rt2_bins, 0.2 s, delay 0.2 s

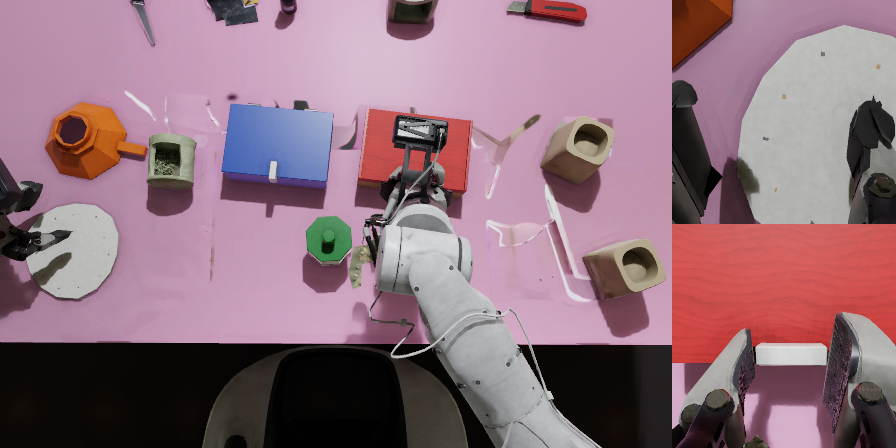R 457 -110 74, 64 -6 -76, -10 -99 0, 37. L 388 446 47, 43 -57 -70, -78 -63 4, 69. Camera 229 3 925, 17 0 -98, 2 -100 0

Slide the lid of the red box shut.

0 128 128 128 128 128 128 191 129 129 123 128 128 128 106
